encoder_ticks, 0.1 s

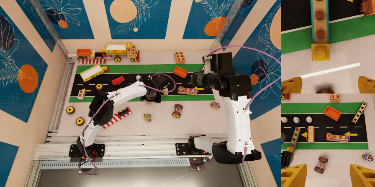R joints 8 68 103 -84 5 6, 247 -285 360, 65 0 -76, 0 -100 0, 51. L joints -56 124 110 -63 -8 -44, 284 -72 93, 23 -10 -97, -20 -98 6, 65. Camera -166 -1 943, 50 -1 -87, -1 -100 0
2140,2824,3218,1093,2104,2118,51,1412,3461,3295,1336,1959,1547,65

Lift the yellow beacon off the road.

2140,2824,3218,1093,2104,2118,50,1415,3476,3273,1345,1931,1550,65
